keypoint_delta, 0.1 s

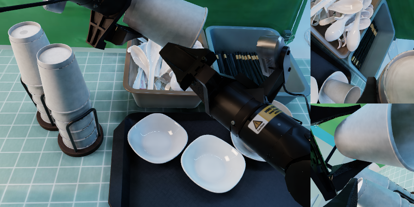R 53 251 300, -60 3 80, 47 82 33, 99. L -14 198 375, 50 61 62, 41 -79 45, 67. Camera 526, 2 74 67, 100 -2 0

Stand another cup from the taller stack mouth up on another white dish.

R532488492546471534491514491 L519516503496497502535489484
